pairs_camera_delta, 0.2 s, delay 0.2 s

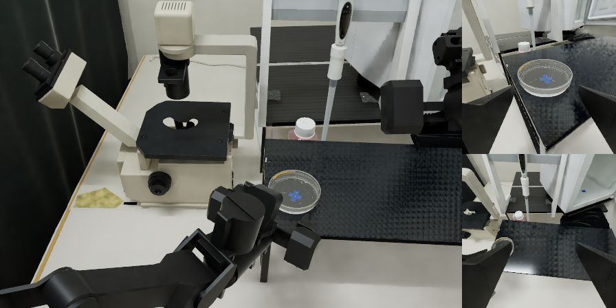R 269 -57 601, -1 -4 100, 100 -3 1, 86. L 84 92 776, 52 -34 78, 84 38 -39, 86. Camera 769, 0 -72 -69

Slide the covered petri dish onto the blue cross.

L: position x=-9 y=-6 z=-23 rotation rx=-0.1 ry=-0.1 rz=-0.3
